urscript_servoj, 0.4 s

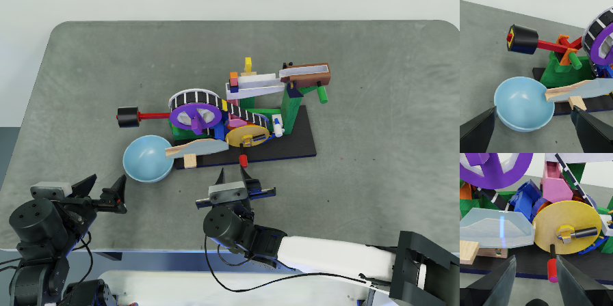R joints 69 96 50 12 57 24, 285 15 144, 94 12 -32, 15 -99 8, 35. L joints 7 26 31 -31 21 -8, 239 271 201, 87 -24 -44, -12 -95 29, 69. Camera -2 7 851, 43 2 -90, 2 -100 -1
servoj([1.2081, 1.6730, 0.8794, 0.2067, 1.0012, 0.4207]) # right
rq_move(155) # right
servoj([0.1251, 0.4491, 0.5491, -0.5476, 0.3744, -0.1479]) # left
rq_move(54) # left

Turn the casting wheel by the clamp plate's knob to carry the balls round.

servoj([1.2131, 1.7808, 0.6765, 0.6394, 1.0335, 0.3629]) # right
rq_move(153) # right
rq_move(53) # left
